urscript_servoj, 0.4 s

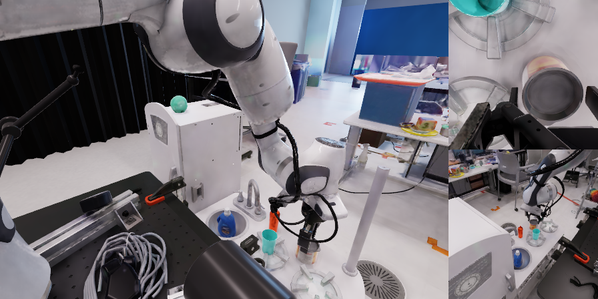R joints 2 80 -10 -75 20 153 56, 652 -79 58, 1 0 -100, 96 27 1, 74. Camera 135 -319 619, 55 72 -43, 79 -61 0
servoj([0.0276, 1.3891, -0.1670, -1.3022, 0.3520, 2.6744, 0.9753])
rq_move(41)

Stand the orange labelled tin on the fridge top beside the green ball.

servoj([0.0282, 1.3777, -0.1653, -1.3205, 0.3528, 2.6813, 0.9729])
rq_move(45)
